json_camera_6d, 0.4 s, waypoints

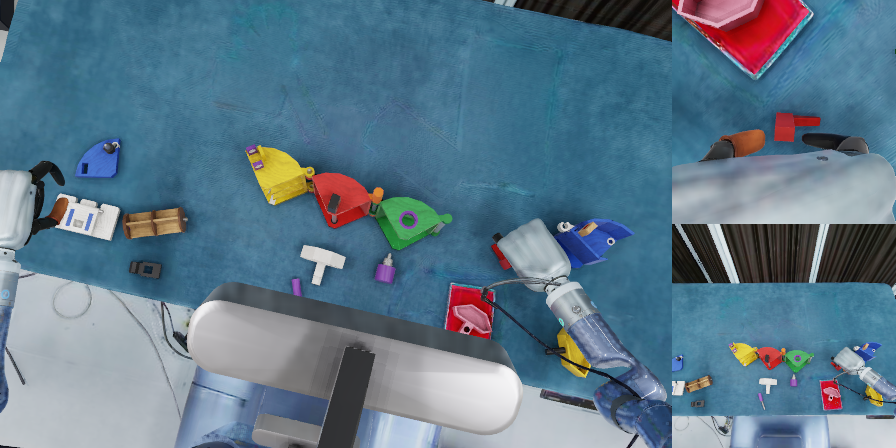R 312 64 1066, 0 18 98, -55 -82 15, 33, tips 2 99 115, -8 128 135, -13 79 74, -29 85 66, -47 88 59. L -407 -48 904, 48 -20 85, -2 -97 -22, 17, tips -3 104 109, 14 123 133, 23 76 91, 36 81 76, 55 87 71. Camera 1103, 0 -18 -98
{"right": {"position": [0.312, 0.064, 1.066], "rotation": [-0.835, 0.542, -0.096, -0.550, -0.822, 0.147], "gripper": 0.033, "thumb": [0.002, 0.099, 0.115], "index": [-0.008, 0.128, 0.135], "middle": [-0.013, 0.079, 0.074], "ring": [-0.029, 0.085, 0.066], "little": [-0.047, 0.088, 0.059]}, "left": {"position": [-0.407, -0.048, 0.904], "rotation": [-0.878, -0.086, 0.470, -0.023, -0.975, -0.221], "gripper": 0.017, "thumb": [-0.003, 0.104, 0.109], "index": [0.014, 0.123, 0.133], "middle": [0.023, 0.076, 0.091], "ring": [0.036, 0.081, 0.076], "little": [0.055, 0.087, 0.071]}}

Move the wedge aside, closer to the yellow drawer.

{"right": {"position": [0.310, 0.066, 1.078], "rotation": [-0.834, 0.542, -0.100, -0.551, -0.821, 0.146], "gripper": 0.033, "thumb": [0.002, 0.099, 0.115], "index": [-0.008, 0.128, 0.135], "middle": [-0.013, 0.079, 0.074], "ring": [-0.029, 0.085, 0.066], "little": [-0.047, 0.088, 0.059]}, "left": {"position": [-0.406, -0.049, 0.903], "rotation": [-0.878, -0.086, 0.470, -0.022, -0.975, -0.221], "gripper": 0.024, "thumb": [-0.003, 0.104, 0.108], "index": [0.014, 0.122, 0.133], "middle": [0.023, 0.076, 0.091], "ring": [0.036, 0.081, 0.076], "little": [0.055, 0.087, 0.071]}}
